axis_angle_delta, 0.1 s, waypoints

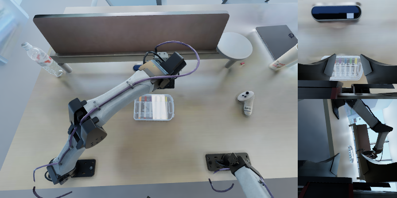R -114 11 80, 63 77 -3, 22 -14 97, 68. L 379 -52 85, 57 -5 -82, -4 -100 4, 86. Camera 89 11 625, 36 -2 -93, -4 -100 0

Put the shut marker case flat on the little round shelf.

right position: -0.7 1.2 -4.4; rotation: -0.55 -0.79 -0.28 9.3; gripper: 6.9
left position: -0.8 1.1 0.0; rotation: 0.72 0.59 -0.35 3.9; gripper: 8.7
